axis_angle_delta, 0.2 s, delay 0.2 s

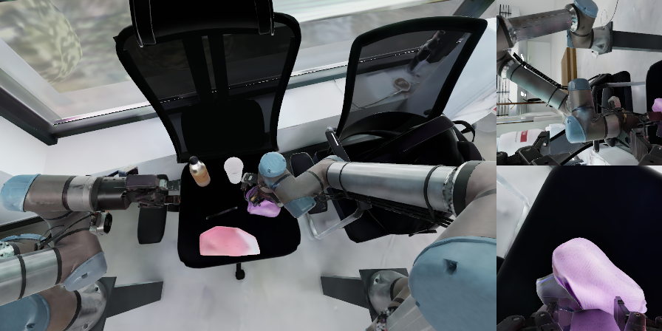R 351 -109 145, -1 0 -100, -55 83 0, 62. L 261 132 484, 7 -96 -26, -3 26 -97, 87. Camera 88 -30 950, 47 -2 -88, -3 -100 0

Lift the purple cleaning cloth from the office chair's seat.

right position: 0.0 0.1 -0.6; gripper: 5.6
left position: 0.0 0.0 0.0; gripper: 8.8
